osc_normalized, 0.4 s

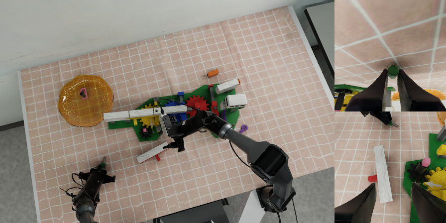R 331 63 102, -4 69 -72, 100 4 -2, 53. L 302 344 21, 56 -22 -80, 37 93 1, 14. Camera 167 97 1180, 25 -7 -97, -27 -96 0

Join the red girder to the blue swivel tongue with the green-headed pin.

[-0.109, 0.177, -0.139, 0.032, -0.024, 0.166, -0.02, 0.000, 0.000, 0.000, 0.000, 0.000, 0.000, 1.00]
